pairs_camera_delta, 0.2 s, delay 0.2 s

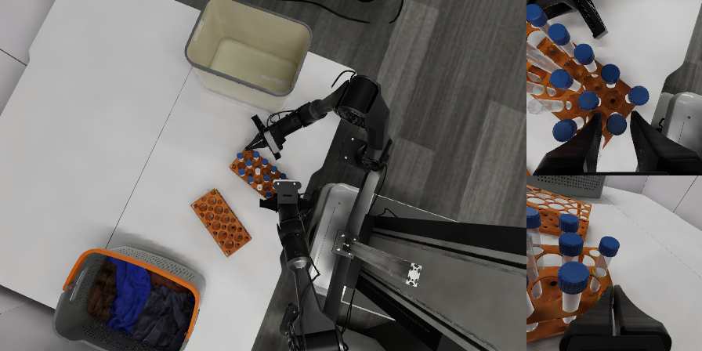R -48 -97 980, -84 43 33, -51 -84 -19, 0. L 71 57 929, -1 -37 93, 100 2 2, 30. Camera 1033, 1 -12 -99

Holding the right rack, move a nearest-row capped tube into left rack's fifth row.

R: position x=+5 y=+0 z=+10 rotation rx=+0.6 ry=+2.4 rz=+0.1 | L: position x=+0 y=+0 z=+0 rotation rx=+0.0 ry=+0.0 rz=-0.1 grip=-18
